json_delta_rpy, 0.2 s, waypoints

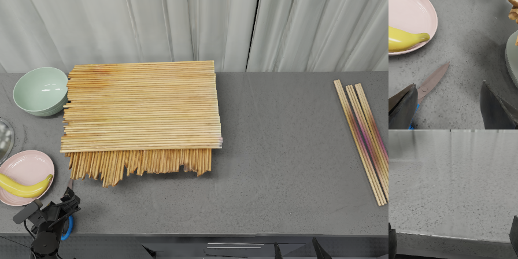R 172 -262 55, 96 11 -27, 11 -99 -1, 100. L 292 394 100, 80 19 -57, 45 -82 35, 60. Camera 1 -8 1011, 49 2 -87, 0 -100 -3

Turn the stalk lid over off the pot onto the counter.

{"left": {"position": {"x": -1.1, "y": 17.2, "z": 16.0}, "rotation": {"roll": -4.3, "pitch": -6.5, "yaw": 11.9}, "grip": 0.61}}
